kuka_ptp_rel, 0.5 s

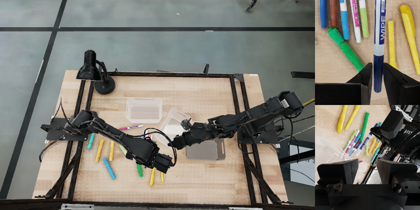R joints 16 85 56 -8 7 75, -105 -40 177, -11 79 -60, -42 51 75, 34. L joints -23 123 107 -73 0 -97, -173 73 93, 0 -1 -100, -30 -95 1, 10. Camera -321 27 1023, 43 0 -90, 2 -100 1

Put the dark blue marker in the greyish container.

R: PTP_REL {A1 0.93, A2 6.49, A3 0.55, A4 9.89, A5 7.61, A6 19.97}
L: PTP_REL {A1 -2.15, A2 -28.51, A3 -40.68, A4 48.01, A5 -16.10, A6 -7.80}
L: GRIP(0.0)
